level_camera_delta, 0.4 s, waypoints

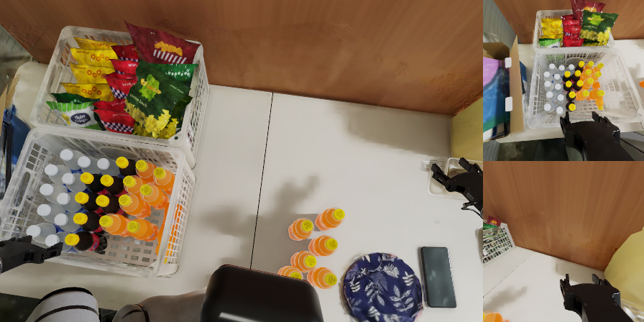R 494 743 219, -15 57 81, 98 -3 20, 64. L -416 701 39, 6 95 30, 98 0 -20, 64. Camera 1008, 0 95 30, 100 0 0

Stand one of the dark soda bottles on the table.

L496523487496497500500
